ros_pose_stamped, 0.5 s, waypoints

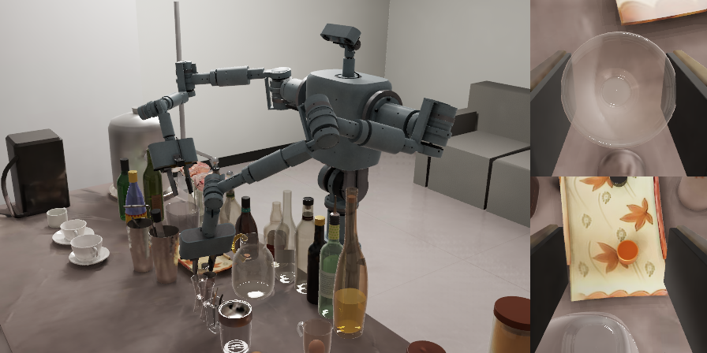R 525 -216 228, 4 52 -85, 100 -7 0, 47. L 602 53 77, -9 -44 -89, -98 20 0, 41. Camera 1333 1480 958, -52 -78 -34, -83 56 0
right_pose: {position: {x: 0.5254, y: -0.2164, z: 0.2278}, orientation: {x: -0.703, y: -0.657, z: -0.200, w: 0.185}}
right_gripper: {position: 0.0469}
left_pose: {position: {x: 0.6015, y: 0.0531, z: 0.0771}, orientation: {x: 0.614, y: -0.755, z: 0.146, w: 0.177}}
left_gripper: {position: 0.0410}

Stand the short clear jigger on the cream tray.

right_pose: {position: {x: 0.5222, y: -0.2259, z: 0.2511}, orientation: {x: -0.714, y: -0.619, z: -0.248, w: 0.213}}
right_gripper: {position: 0.0461}
left_pose: {position: {x: 0.5988, y: 0.0497, z: 0.0976}, orientation: {x: 0.615, y: -0.755, z: 0.146, w: 0.177}}
left_gripper: {position: 0.0277}
